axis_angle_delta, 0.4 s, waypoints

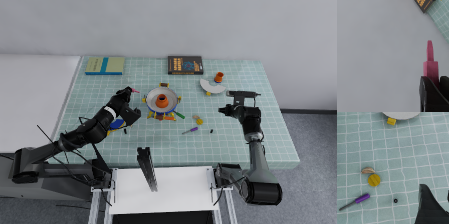R 263 -322 246, 60 -7 -80, -9 -100 2, 24. L 242 140 410, 92 -30 -26, -3 59 -81, 13. Camera -194 -8 968, 52 -2 -85, -1 -100 2

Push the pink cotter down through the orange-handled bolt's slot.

right position: 0.9 2.6 -0.3; rotation: 0.57 0.28 0.77 5.6; gripper: 2.5
left position: -0.1 -5.0 -9.2; rotation: 0.87 0.23 -0.43 20.6; gripper: 0.0
